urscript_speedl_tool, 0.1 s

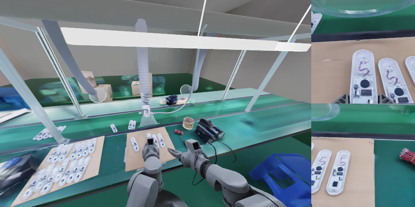R 151 534 361, -25 57 79, 95 0 30, 119. L -38 595 426, -10 58 81, 99 -1 13, 32. Base. Camera 640, 1 49 87, 100 -1 0

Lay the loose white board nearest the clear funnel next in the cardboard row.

speedl(in_tool([0.000, 0.000, 0.000, 0.00, 0.00, 0.00]), a=5) # right
rq_move(1) # right
speedl(in_tool([-0.016, 0.008, -0.018, 0.33, 0.03, -0.10]), a=5) # left
rq_move(197) # left
set_base([0.000, 0.000, 0.00])
